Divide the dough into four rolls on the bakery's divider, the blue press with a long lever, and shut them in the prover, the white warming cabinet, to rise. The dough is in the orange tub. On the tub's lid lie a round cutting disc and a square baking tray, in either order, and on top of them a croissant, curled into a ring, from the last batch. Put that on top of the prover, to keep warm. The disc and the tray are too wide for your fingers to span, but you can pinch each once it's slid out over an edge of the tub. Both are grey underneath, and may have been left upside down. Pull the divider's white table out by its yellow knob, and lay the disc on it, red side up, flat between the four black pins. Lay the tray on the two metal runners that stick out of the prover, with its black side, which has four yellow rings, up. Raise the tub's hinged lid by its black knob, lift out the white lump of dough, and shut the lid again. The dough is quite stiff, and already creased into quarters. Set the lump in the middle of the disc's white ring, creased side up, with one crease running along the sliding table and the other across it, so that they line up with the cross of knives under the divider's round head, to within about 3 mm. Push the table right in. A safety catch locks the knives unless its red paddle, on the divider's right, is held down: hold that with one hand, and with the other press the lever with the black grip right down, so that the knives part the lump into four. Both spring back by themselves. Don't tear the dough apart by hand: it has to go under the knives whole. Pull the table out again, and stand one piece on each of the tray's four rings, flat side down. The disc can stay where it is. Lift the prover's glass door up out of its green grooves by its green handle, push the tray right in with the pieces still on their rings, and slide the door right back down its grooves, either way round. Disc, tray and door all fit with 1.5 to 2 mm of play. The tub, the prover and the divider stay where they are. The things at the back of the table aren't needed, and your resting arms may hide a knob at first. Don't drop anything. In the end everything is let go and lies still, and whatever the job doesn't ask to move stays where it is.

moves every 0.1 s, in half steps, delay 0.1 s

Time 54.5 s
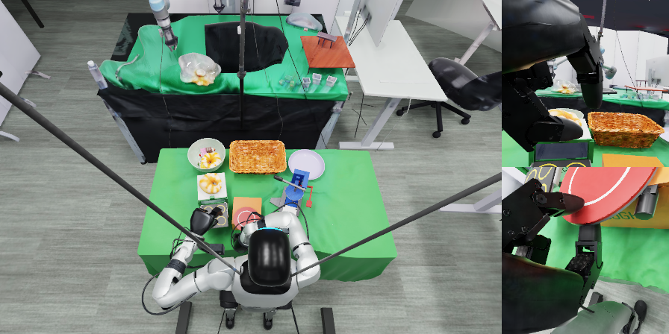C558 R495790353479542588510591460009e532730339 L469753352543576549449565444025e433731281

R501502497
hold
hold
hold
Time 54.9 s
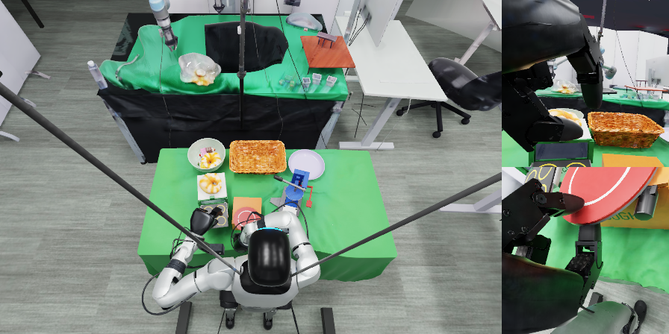C558 R495790353479542589510591460008e532729339 L469753352543576549449565444025e433731281

hold
R501482502
R500462504
R499436510
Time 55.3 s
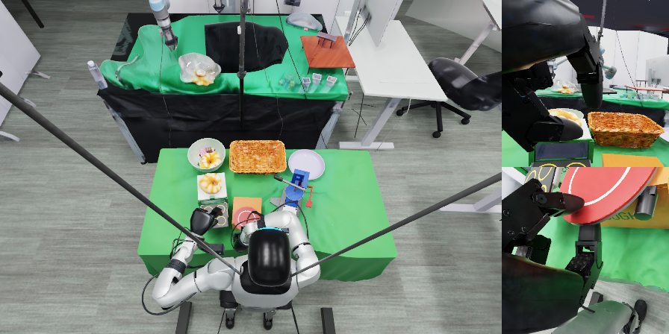C558 R495789353480542588510591459008e532728339 L469753352543576549449565444025e433731281

R497420511
R504426507497510504497
R512440505496516505498
R544458512488546507498
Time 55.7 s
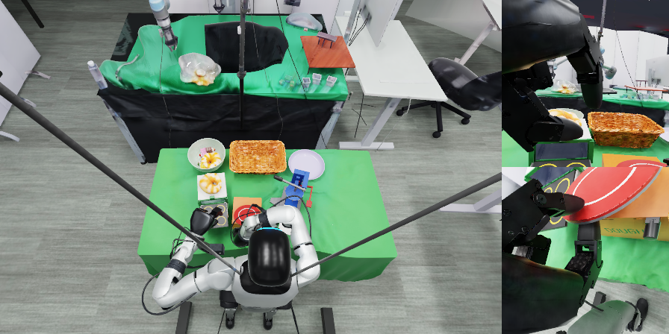C558 R497777355484545588507589456006e536720341 L469753352543576549449565444025e433731281

R569466521479570507498
R595474523471592509498
R605478524469600510498
R610480526470604512498
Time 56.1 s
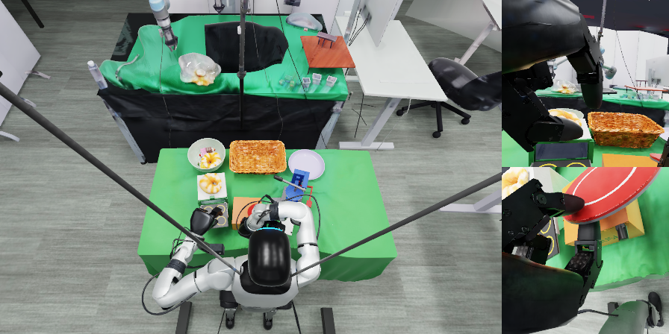C558 R511773358518556581485583446006e545718342 L469753352543576549449565444025e433731281

R608480525473604513498
R599482525479592512498
R589486524485580510498
R566490520496556505498
